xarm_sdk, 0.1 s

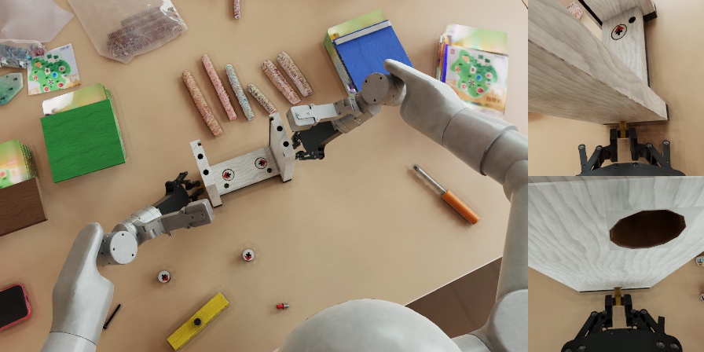R 467 -120 35, -2 69 -72, 100 3 0, 14. L 455 112 35, 41 -67 -62, -87 -8 -49, 14. Camera 130 64 1126, 27 -9 -96, -32 -95 0
right.set_servo_cartesian([467.4, -120.0, 34.8, 179.9, -44.0, 91.5])
right.set_gripper_position(167)
left.set_servo_cartesian([454.9, 111.9, 34.6, -141.5, -38.0, -110.6])
left.set_gripper_position(164)

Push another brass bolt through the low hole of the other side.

right.set_servo_cartesian([466.0, -109.5, 34.8, 179.9, -44.1, 91.8])
right.set_gripper_position(101)
left.set_servo_cartesian([455.3, 101.2, 34.6, -141.3, -38.1, -110.8])
left.set_gripper_position(108)
